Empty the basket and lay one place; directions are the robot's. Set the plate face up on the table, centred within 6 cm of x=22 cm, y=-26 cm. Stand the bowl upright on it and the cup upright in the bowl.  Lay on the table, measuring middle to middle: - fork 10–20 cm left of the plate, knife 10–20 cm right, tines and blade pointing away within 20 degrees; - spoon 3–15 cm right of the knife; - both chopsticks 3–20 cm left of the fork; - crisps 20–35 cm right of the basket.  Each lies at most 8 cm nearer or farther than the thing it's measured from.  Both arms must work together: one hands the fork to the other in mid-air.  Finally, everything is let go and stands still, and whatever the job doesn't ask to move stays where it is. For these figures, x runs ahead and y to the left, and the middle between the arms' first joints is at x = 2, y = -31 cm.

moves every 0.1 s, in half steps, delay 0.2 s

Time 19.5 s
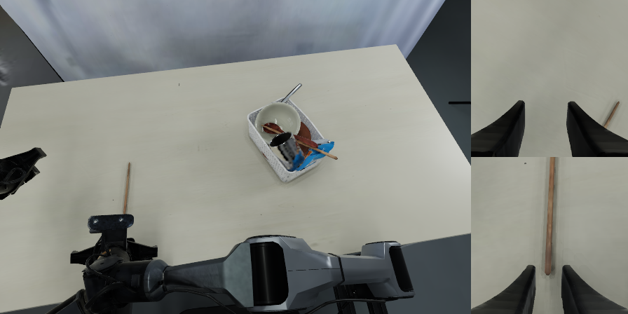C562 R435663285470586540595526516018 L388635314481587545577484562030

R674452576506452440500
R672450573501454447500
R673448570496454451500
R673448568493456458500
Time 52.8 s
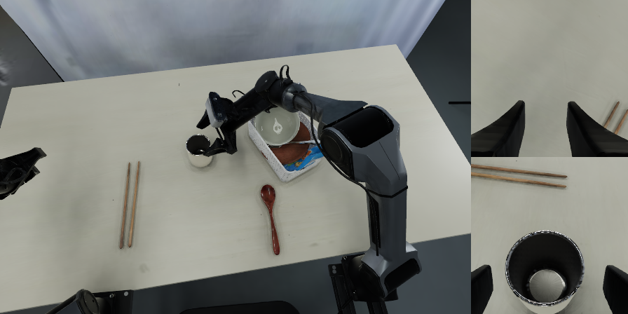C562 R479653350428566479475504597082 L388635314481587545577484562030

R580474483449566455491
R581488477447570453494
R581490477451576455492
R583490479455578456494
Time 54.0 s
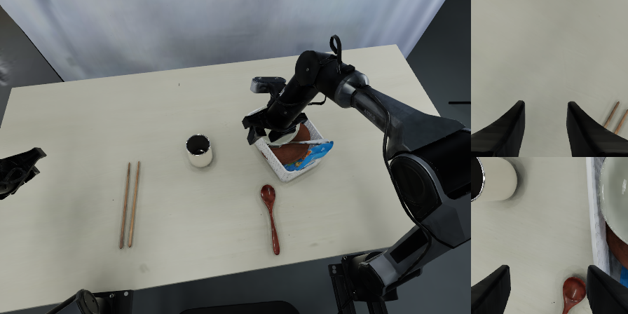C562 R519642342467594494592533522053 L388635314481587545577484562030

R580488481495596471492
R580488481499596471494
R580490481503596472492
R580490481507596473495
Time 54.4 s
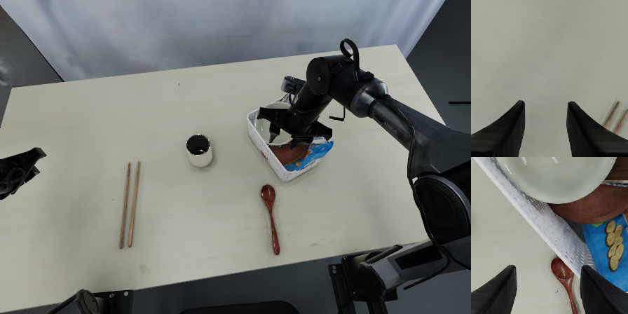C562 R531640339483599502593517468044 L388635314481587545577484562030

R578496481509594473493
R578502483510592475495
R559524488504566478500
R541544495495538481500
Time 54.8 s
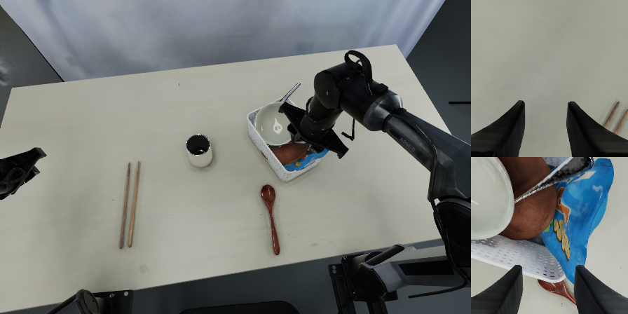C562 R543640336501600509566506425035 L388635314481587545577484562030

R523534498494514487500
R512522500497504493500
R506508501
R504504503
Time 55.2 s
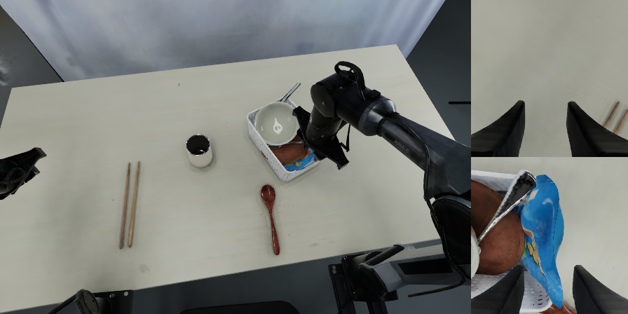C562 R548644335510599505552499415035 L388635314481587545577484562030

R504502503
R504502503
R504502501
R504502503
R504502503
R504502503
R504502503
R504502503
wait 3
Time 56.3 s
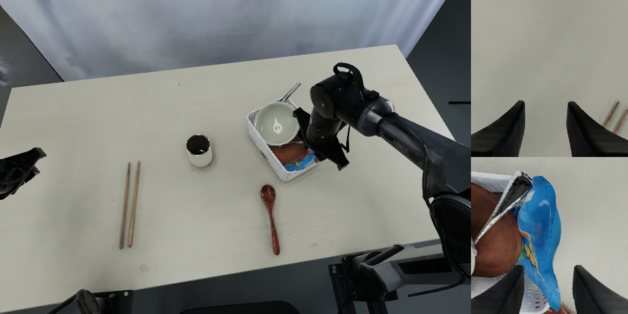C562 R548645335511599505553499415035 L388635314481587545577484562030

hold
hold
R502516500
R504532503
R504540503
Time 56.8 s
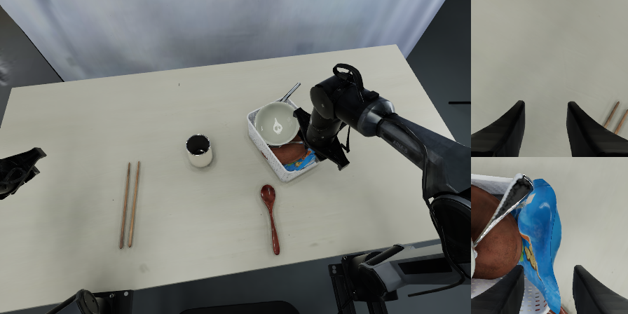C562 R549645335511599506553499415035 L388635314481587545577484562030

R503542505
R505538505
R505536507
R505524505500502500492
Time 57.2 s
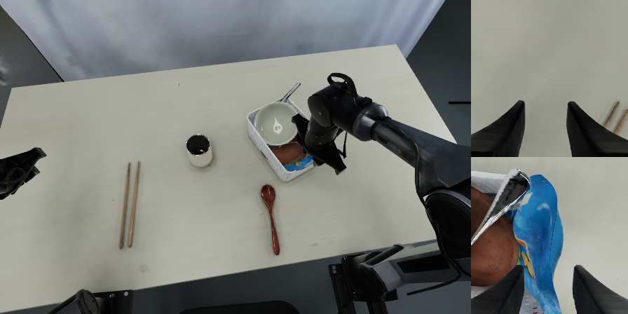C562 R549651335511599506553499415035 L388635314481587545577484562030

R503512505500502500492
R504504503500502500485
R504502501500502500485
R504502501500502500486
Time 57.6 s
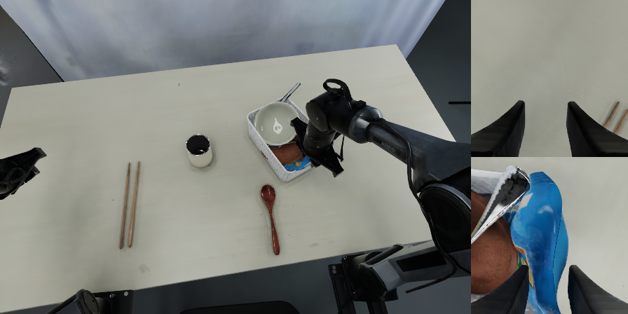C562 R549654335511599506553499415023 L388635314481587545577484562030

R504502501498502498487
R504502501498500498488
R504500501498500500492
R504500501500500500492
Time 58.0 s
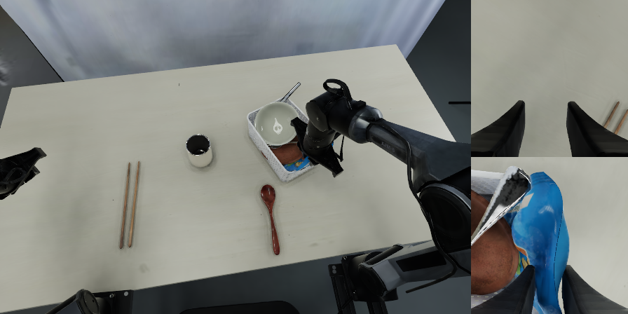C562 R549655335511599506553500415019 L388635314481587545577484562030

R504502501500500500492
R504502501
R504502501
R504502501
R504502501
R504502501
R504502501
R504500501
R504500501
R504502501
R504502501
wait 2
R502494500495500495490
R500486502491498492490
R495474505489498492490
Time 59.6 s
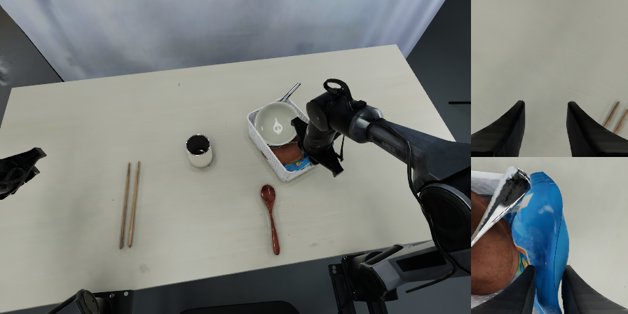C562 R549655336511599507553500415018 L388635314481587545577484562030

R493466505489496490490
R489448502501492496490
R488434502510490502490
R488420500521490508490
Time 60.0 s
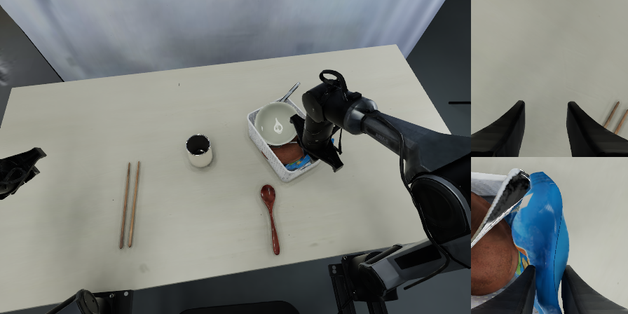C562 R549652336515599501553492415018 L388635314481587545577484562030

R484406499526490513490
R482390497535490518490
R483378493541488523490
R501378496544486526490
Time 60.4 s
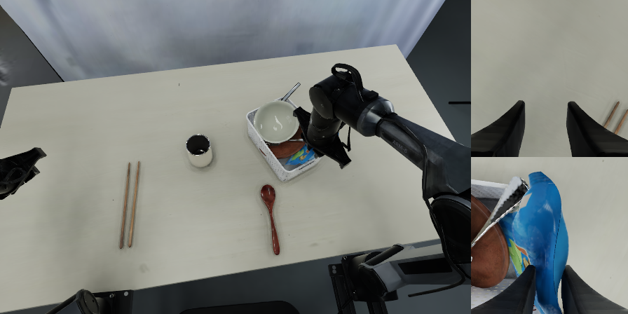C562 R549642335512599509555500417018 L388635314481587545577484562030

R518388501544486528490
R547430510535486524490
R568466517525486520490
R575492523517486517490
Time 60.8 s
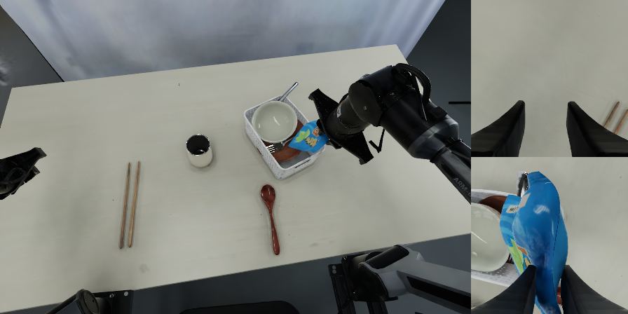C562 R553623335498594533558528424017 L388635314481587545577484562030

R573498524517486517490
R569502526517486517490
R567504525519484517490
R564512527519484517490
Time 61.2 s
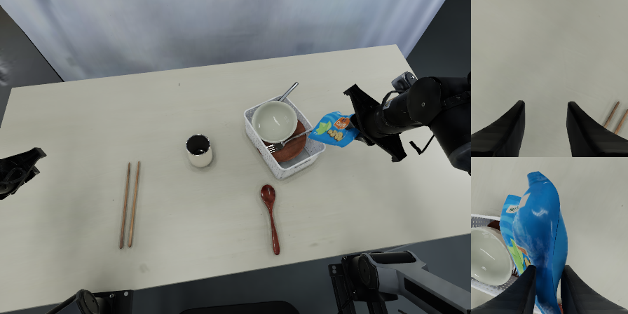C562 R568625338488591539558538428017 L388635314481587545577484562030

R564520529519486517490
R566532531519486517490
R567536534519486517490
R571546534521486518490
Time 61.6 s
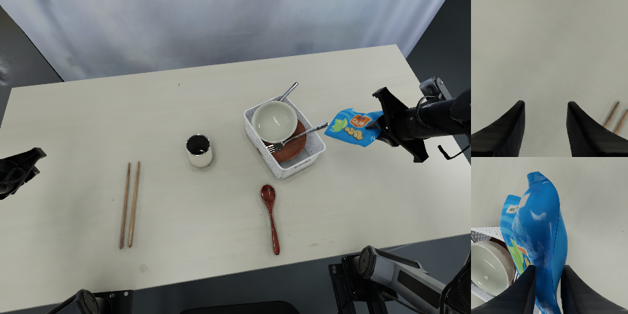C562 R581630341476586545558549435017 L388635314481587545577484562030

R575554535521486518490
R581568536525486520490
R587578537527484521490
R593590538527484521490
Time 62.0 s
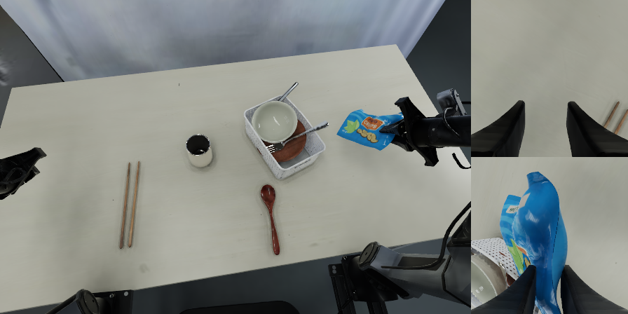C562 R594641346464579550556561444017 L388635314481587545577484562030

R596598543529484521490
R569590536524486516490
R538582527519490509490
R513556520513494504490
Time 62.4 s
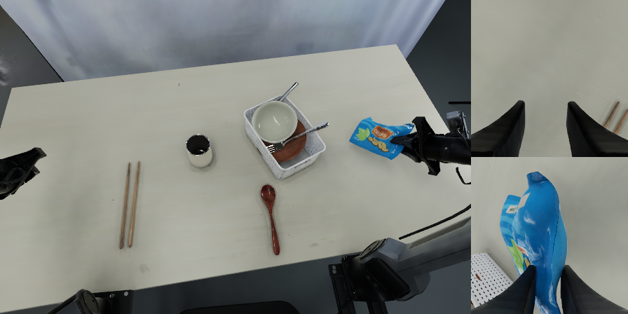C562 R610661350452569554551572453017 L388635314481587545577484562030

R503538519512496502490
R507514517511500498490
R508510513505502497490
R509508510
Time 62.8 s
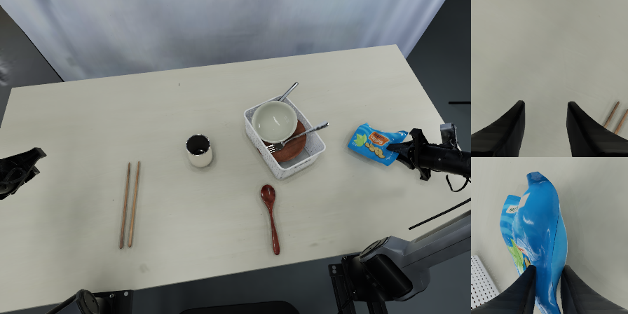C562 R610668351448563557549577459017 L388635314481587545577484562030

R507508507
R507506507
R507506507
R507506507
R507508507
R507508507
R505506507
R505504507
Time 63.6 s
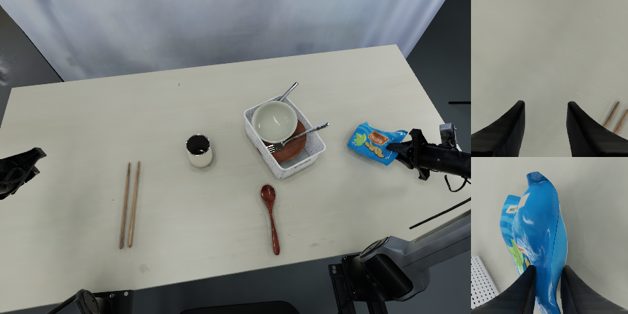C562 R610668351448563557549577460017 L388635314481587545577484562030

R505504507
R505504505
R505504505
R505504505
R505504505
R505504505
R506504503
R506504503
R506504503
R506504503
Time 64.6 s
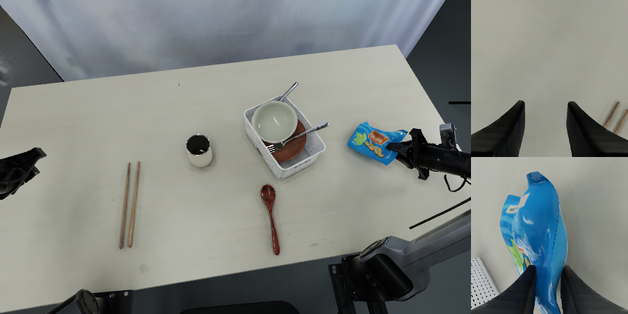C562 R610668352448563558549578460017 L388635314481587545577484562030

R506504501
R506502501
R506502501
R506504501
R506504501500500498525
R506502503500500498525
R502498502500498498517
R491484503504496503500
R491480503506494503500
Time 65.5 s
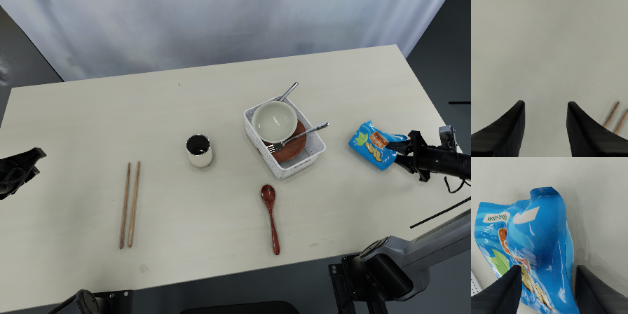C562 R612672352452566557550575456039 L388635314481587545577484562030

R489480502506494503500
R489480502506494503500
R500456490505494505500
R510432477505496505500
R496408473493494507500
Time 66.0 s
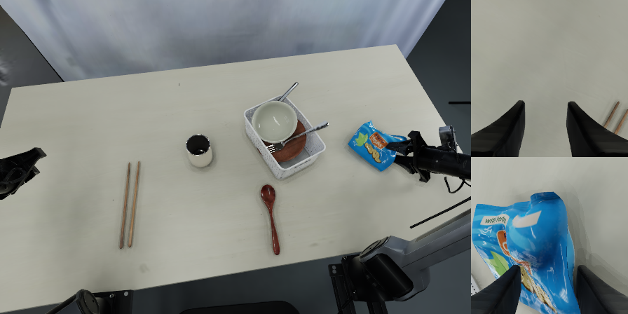C562 R613672351452566557550574456040 L388635314481587545577484562030

R480392472480494511500
R446408485462494510500
R418428494450496510500
R400444502445498503500
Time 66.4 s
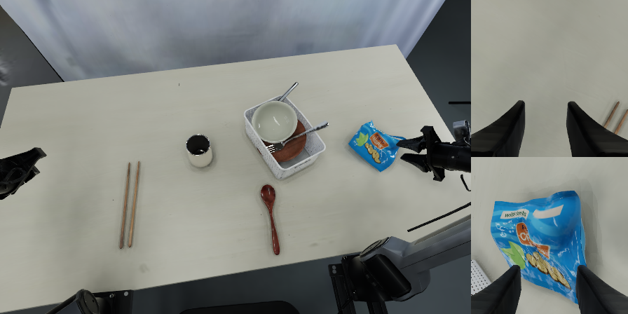C562 R614662348452570553550571451040 L388635314481587545577484562030

R398448501445502499500
R401450500449506491500
R403450498452510486500
R405452498457514479500
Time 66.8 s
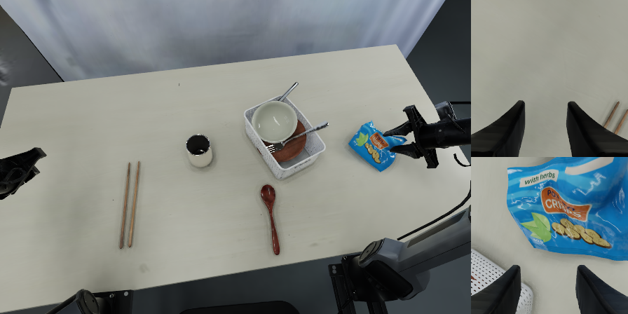C562 R601655350454583531550553432040 L388635314481587545577484562030

R407452497460518473500
R411452497468522470500
R414454496473526467500
R418454494481530466500
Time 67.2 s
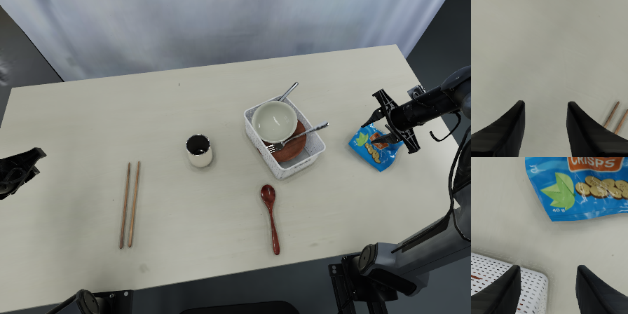C562 R586650353467593515550530419040 L388635314481587545577484562030

R420454495488532465500
R422454495496536465496
R423454497502538466500
R429462498509540469500
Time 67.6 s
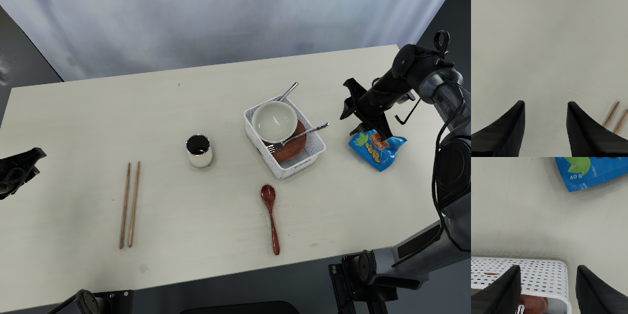C562 R569644356490599510540513410039 L388635314481587545577484562030

R435468499515542472500
R464496498509532481500
R492520501504520487500
R508520499499510492500
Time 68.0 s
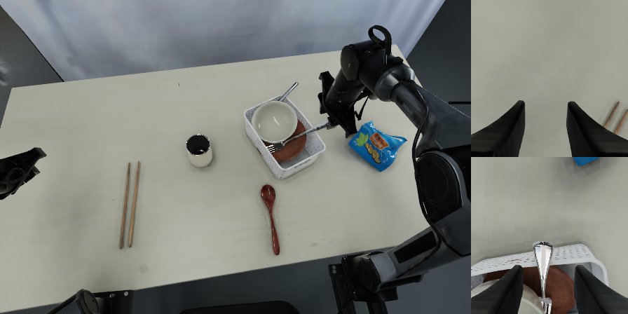C562 R556641357508598516524514404037 L388635314481587545577484562030

R511514494497506493500
R510502488497504495500
R511498486496502497500
R511496486494502497500
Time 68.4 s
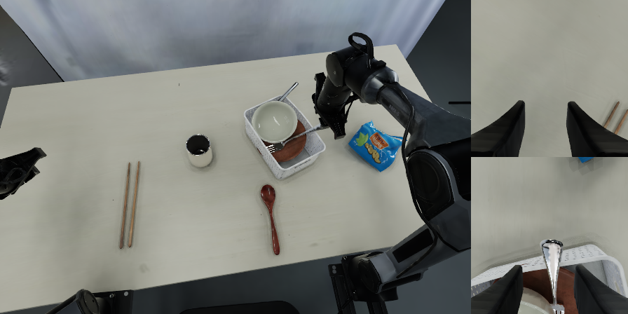C562 R557644359510598518521515404037 L388635314481587545577484562030

R509496485494502497500
R509494483495502495500
R509494483495502495500
R509496485494502497500
R509494485494502497500
R509494485494502497500
R509496483494502497500
R509494483495502495500
R509514493495496495500
R508534501494488497500
R510546504494488497500
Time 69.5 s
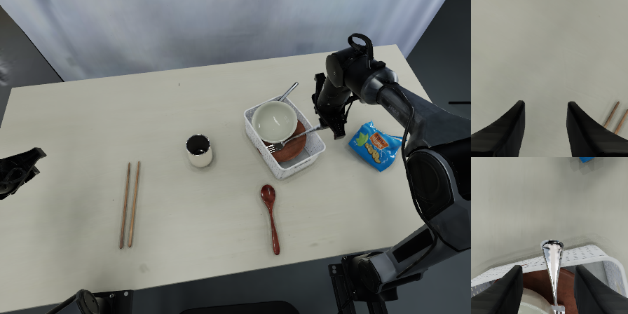C562 R557645359510598518522516404037 L388635314481587545577484562030

R514546500495492495500
R515540496
R515536494
R515522492
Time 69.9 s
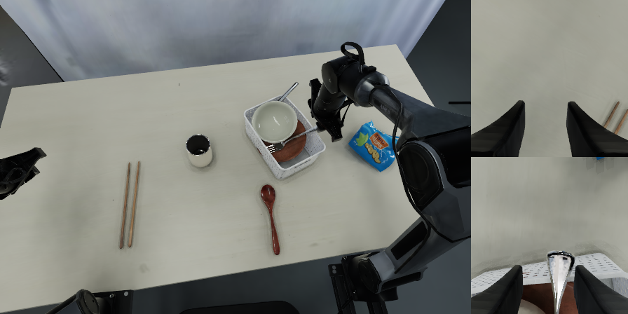C562 R556653361509598518528515405037 L388635314481587545577484562030

R516508490
R516498489
R516496489
R516496489
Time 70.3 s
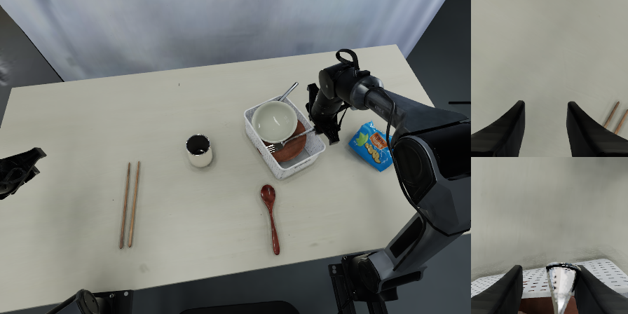C562 R556656362509598518528515405037 L388635314481587545577484562030

R514496486
R514496486
R514496488
R514496486496502497462
R514496486496502497462
R514496486496502497477
R514494486494502497482
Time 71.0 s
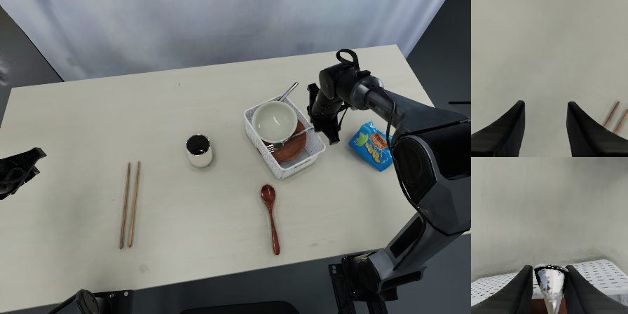C562 R557656362509598519528515405020 L388635314481587545577484562030

R514494486494502497482
R514494486496502497482
R514494486496502497490
R514494486494502497490
R514494486494502497490
R514494486494502497490
R514494486494502497490
R514494486494502497490
R514494488
R512496490
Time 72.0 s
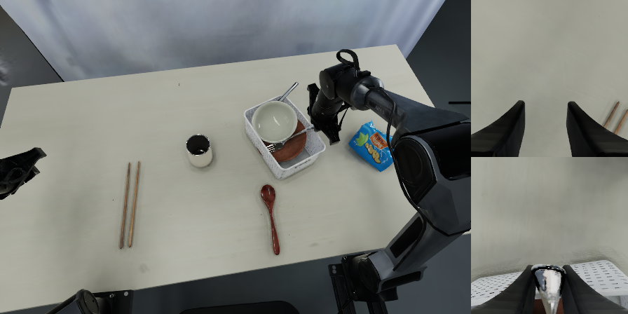C562 R557656362509598519529516406018 L388635314481587545577484562030

R508496491
R503498492
R503498492
R503498492
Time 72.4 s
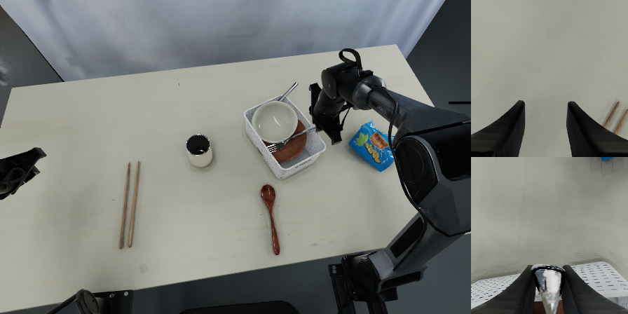C562 R558656362509598518528515405018 L388635314481587545577484562030

R503498492
R503498492
R503498494
R503498496
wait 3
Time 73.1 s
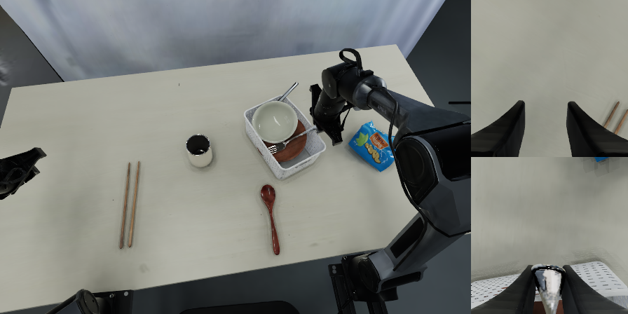C562 R558656361510598517528513405018 L388635314481587545577484562030

R496492499503500494490
R494486499503500492490
R490480496504500488490
R484476497504500488490
R491472492504498488490
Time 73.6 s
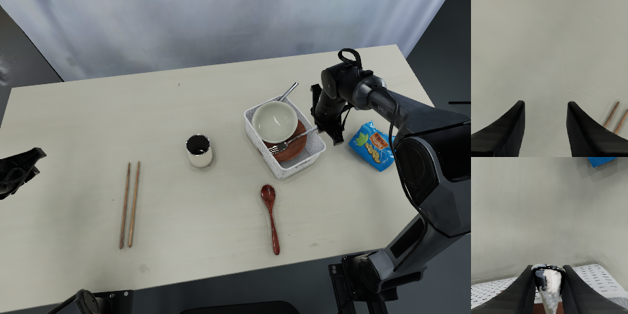C562 R559655360513598517528512405018 L388635314481587545577484562030

R500470486504496490490
R511472482505494495490
R518480475502494498490
R521482471
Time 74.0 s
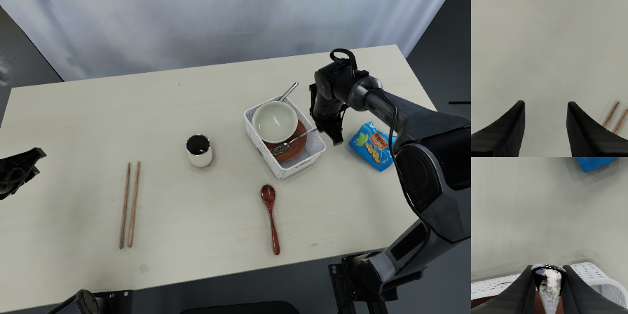C562 R559651358518597518529512405018 L388635314481587545577484562030

R523480471502496502490
R516468476
R510458477502500502490
R501446482
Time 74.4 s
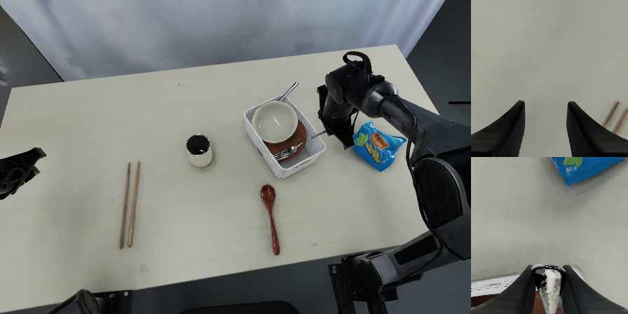C562 R563647353518596519531513406018 L388635314481587545577484562030

R499436484
R497422493507500507490
R496412499512500512490
R504428503511498522490
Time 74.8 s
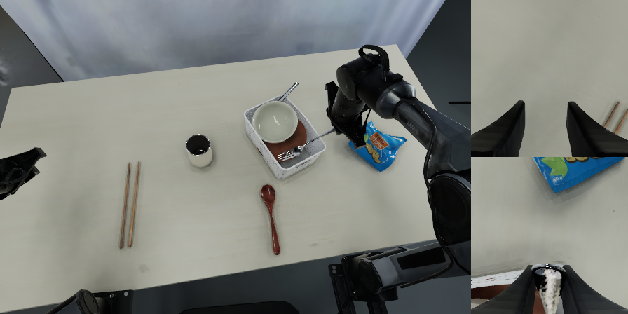C562 R565638350519596519531513406018 L388635314481587545577484562030

R511448506507496532490
R496474499500470522490
R477488492498446510490
R448498481498414489490
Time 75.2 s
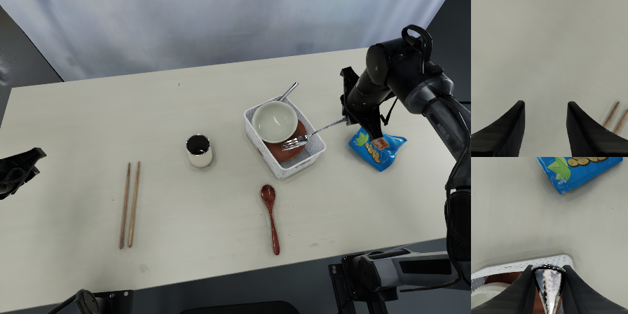C562 R568629350506597522530519407018 L388635314481587545577484562030

R432506470496394475490
R419514464495380467490
R419516462496374461490
R423516463497372457490
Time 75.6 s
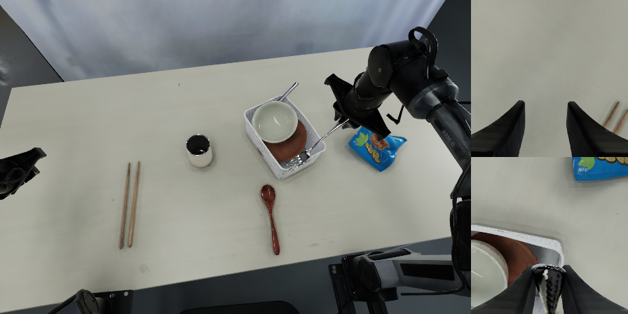C562 R561630346503598521568514428018 L388635314481587545577484562030

R423516463497372457490
R423516465497372455490
R423514465497370455490
R423514465497370455490
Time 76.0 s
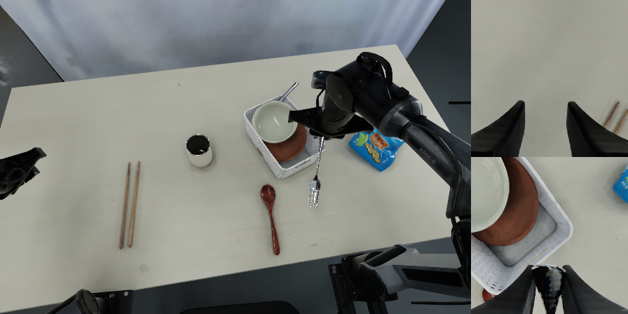C562 R547633339511597522599489500018 L388635314481587545577484562030

R420516466497370455490
R420518466498372453490
R418520466498372451490
R417522466500374449490
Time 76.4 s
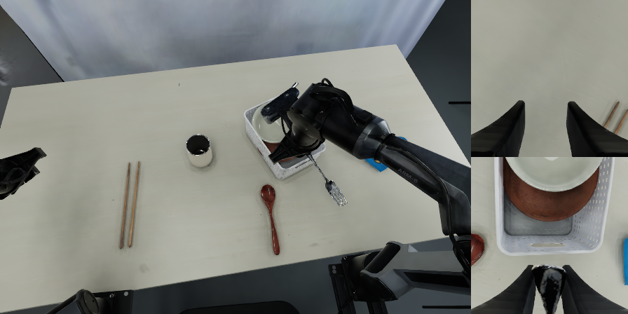C562 R536635333516595528576471558018 L388635314481587545577484562030

R417522466500374449490
R414522467500376449490
R414520467501378447490
R413520465503380446490 L533500499501500494500
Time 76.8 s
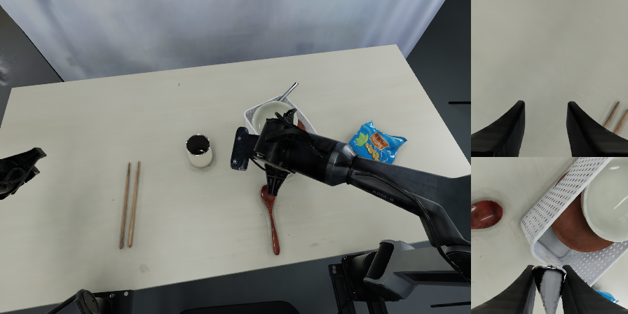C562 R522638326519590539501460592018 L388635314481587545577484562030

R411520465505382446490 L563502500500502490500
R407516464505384446490 L614504499497504481500
R405516464507386446490 L651508495494508475500
R403514461509388445490 L674508491490512474500
